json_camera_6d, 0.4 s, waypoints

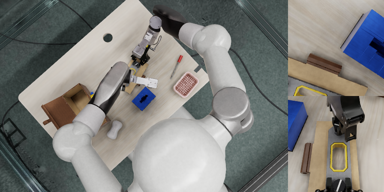R -35 -161 1398, -40 69 60, -85 -52 3, 22. L -96 -67 1381, 0 7 100, -15 99 -7, 17. Camera 1421, 0 -6 -100
{"right": {"position": [-0.035, -0.161, 1.398], "rotation": [-0.338, 0.503, -0.796, -0.853, -0.520, 0.033], "gripper": 0.022}, "left": {"position": [-0.096, -0.067, 1.381], "rotation": [0.989, 0.147, -0.013, -0.148, 0.987, -0.066], "gripper": 0.017}}

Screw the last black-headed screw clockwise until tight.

{"right": {"position": [-0.036, -0.161, 1.398], "rotation": [-0.337, 0.504, -0.795, -0.854, -0.519, 0.033], "gripper": 0.021}, "left": {"position": [-0.095, -0.066, 1.384], "rotation": [0.563, 0.825, -0.051, -0.827, 0.561, -0.039], "gripper": 0.000}}
